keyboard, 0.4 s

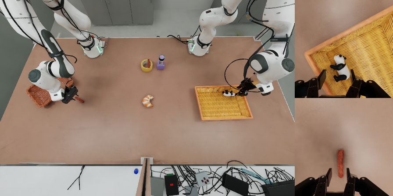R -598 868 314, 0 100 0, -50 0 -87, 38. L 697 834 347, 2 100 1, -42 2 -91, 58. Camera 938, -1 94 33, 100 1 0

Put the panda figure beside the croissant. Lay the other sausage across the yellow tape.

L> d10 w1 q1 x1
